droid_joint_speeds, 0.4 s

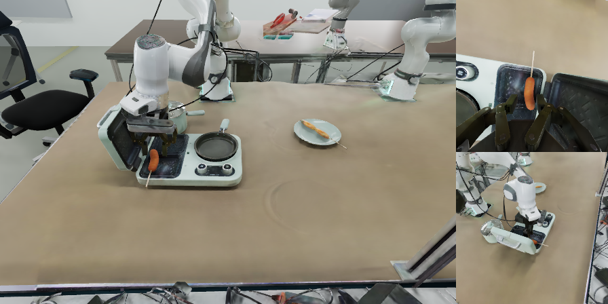R joints 11 29 -28 -108 5 137 -25, 615 -195 99, 0 -16 -99, 14 -98 16, 45. Camera 1247 35 619, -77 2 -64, 2 100 0

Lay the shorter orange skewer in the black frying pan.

[-0.05, 0.08, 0.04, 0.01, 0.05, 0.07, -0.03, 0.91]
